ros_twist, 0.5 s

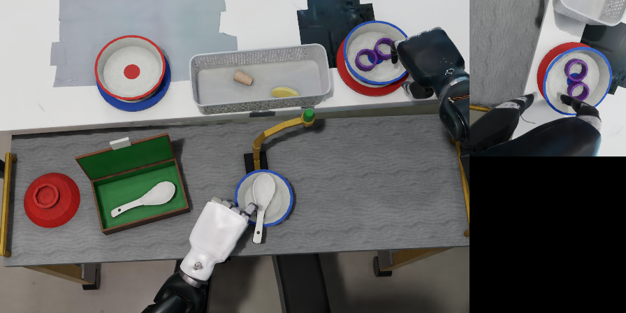R 580 -278 89, 17 7 -98, 93 33 19, 34, tips -3 89 169, -4 146 178, -13 98 123, -34 102 116, -48 104 110. L 372 -12 -64, 49 -43 -76, 58 -48 65, 23, tips 3 123 132, 1 173 138, 10 127 91, 27 127 89, 49 130 87. Camera 172 20 1004, 28 -1 -96, -4 -100 0

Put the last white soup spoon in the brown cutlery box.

right_twist: {linear: {x: 0.000, y: 0.000, z: 0.000}, angular: {x: 0.00, y: 0.00, z: 0.00}}
right_gripper: {position: 0.032}
right_thumb: {thumb_x: 0.000, thumb_y: 0.000, thumb_z: 0.000}
right_index: {index_x: 0.000, index_y: 0.000, index_z: 0.000}
right_middle: {middle_x: 0.000, middle_y: 0.000, middle_z: 0.000}
right_ring: {ring_x: 0.000, ring_y: 0.000, ring_z: 0.000}
right_little: {little_x: 0.000, little_y: 0.000, little_z: 0.000}
left_twist: {linear: {x: -0.016, y: 0.014, z: 0.069}, angular: {x: 0.20, y: -0.06, z: -0.37}}
left_gripper: {position: 0.028}
left_thumb: {thumb_x: 0.000, thumb_y: 0.000, thumb_z: 0.000}
left_index: {index_x: 0.000, index_y: 0.000, index_z: 0.000}
left_middle: {middle_x: 0.000, middle_y: 0.000, middle_z: 0.000}
left_ring: {ring_x: 0.000, ring_y: 0.000, ring_z: 0.000}
left_little: {little_x: 0.000, little_y: 0.000, little_z: 0.000}
